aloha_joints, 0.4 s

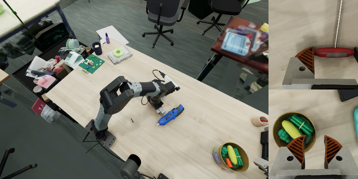R joints -45 92 85 -65 -15 -27, 286 -473 176, 39 -3 -92, -26 -96 -7, 40. L joints -28 115 80 -52 0 -8, 336 73 15, 5 -1 -100, -34 -94 -1, 85. Camera 3 -5 807, 40 29 -87, 57 -82 0
[-0.480, 2.011, 1.395, -0.907, -0.001, -0.134, 0.78, -0.792, 1.607, 1.492, -1.139, -0.257, -0.468, 0.37]

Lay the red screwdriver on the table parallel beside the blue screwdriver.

[-0.480, 2.001, 1.405, -0.923, 0.001, -0.134, 0.91, -0.791, 1.601, 1.486, -1.135, -0.258, -0.467, 1.00]
